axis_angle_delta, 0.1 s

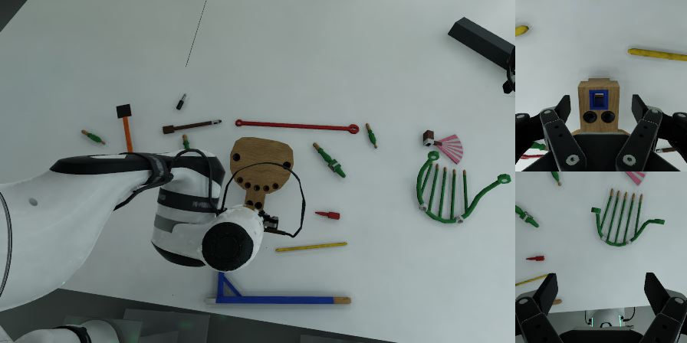R 539 -419 391, -3 -1 -100, -8 -100 2, 87. L 362 50 55, 43 -2 -90, 4 100 0, 76. Camera 140 8 756, 45 5 -89, 14 -99 1

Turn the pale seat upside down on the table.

left position: 0.2 -0.2 -0.1; rotation: -0.96 0.02 0.30 0.2; gripper: 7.6
